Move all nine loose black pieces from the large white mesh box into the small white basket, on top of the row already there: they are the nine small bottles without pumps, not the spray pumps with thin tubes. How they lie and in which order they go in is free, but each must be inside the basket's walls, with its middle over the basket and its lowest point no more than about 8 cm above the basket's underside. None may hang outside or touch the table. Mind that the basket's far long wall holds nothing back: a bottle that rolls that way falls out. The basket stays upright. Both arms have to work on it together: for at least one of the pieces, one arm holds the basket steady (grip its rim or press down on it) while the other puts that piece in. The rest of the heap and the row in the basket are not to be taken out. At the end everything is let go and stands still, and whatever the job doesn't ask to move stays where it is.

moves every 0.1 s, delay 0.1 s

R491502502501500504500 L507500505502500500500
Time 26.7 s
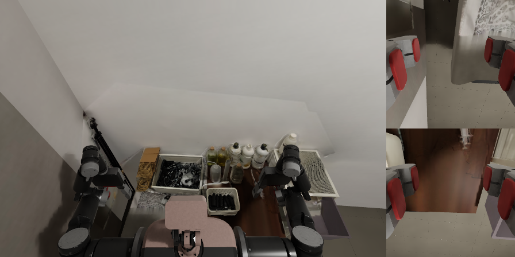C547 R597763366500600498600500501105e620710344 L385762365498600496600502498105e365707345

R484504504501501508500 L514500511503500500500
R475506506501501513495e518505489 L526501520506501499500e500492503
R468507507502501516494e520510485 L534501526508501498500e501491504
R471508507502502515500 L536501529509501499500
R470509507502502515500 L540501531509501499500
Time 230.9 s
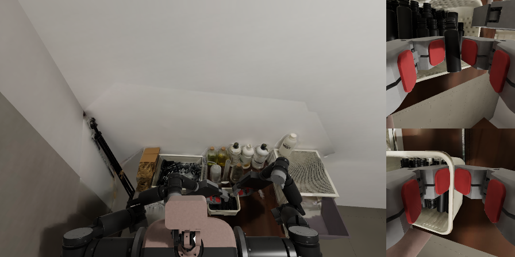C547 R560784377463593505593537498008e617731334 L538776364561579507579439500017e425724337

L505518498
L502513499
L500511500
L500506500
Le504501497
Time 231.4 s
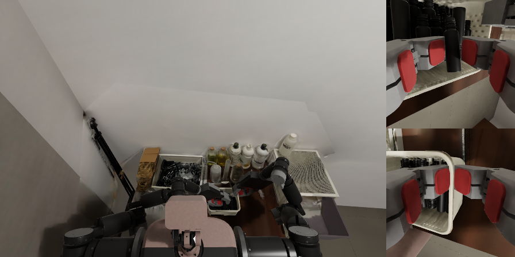C547 R560784377463593505593537498008e617731334 L540783363561579506579439500017e426727335

Le504500497
hold
hold
hold
L499498499500500501514
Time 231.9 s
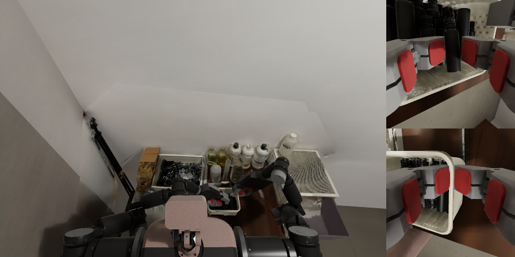C547 R560784377463593505593537498008e617731334 L539785364561579507579439500017e426727335

L497497499500500501514
L498494500500500500513
L498494500500500500511
L495486500
L492478500499501501500
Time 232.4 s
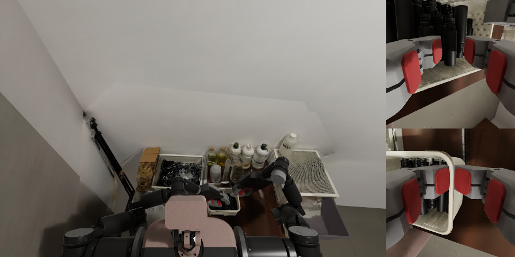C547 R560784377463593505593537498008e617731334 L539782362560580506580440500040e426726336

L485474502502505502500
L479472504505508503500
L470477504511515504505
L463484505515522505500
L460489508516524505500
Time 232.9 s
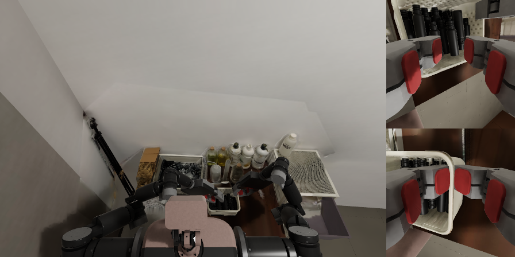C547 R560784377463593505593537498008e617731334 L527770363557582504581446478040e422719341

L460490510516524505500
L458493515514523506510
L457495520513521507508
L453499530511520508512
L450501537509520509516
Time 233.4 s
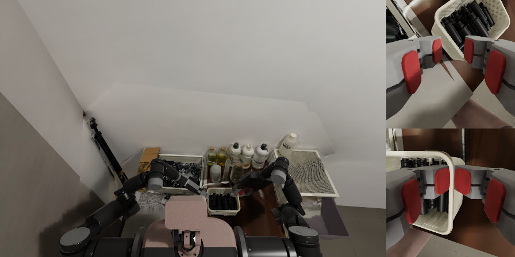C547 R560784377463593505593537498008e617731334 L505767370548587503565467431047e410712348

L449502541508519509513
L450503541509519509512e493478505
L450504541509519509513e497480503
L451504539508519509511
L451503540508519509514
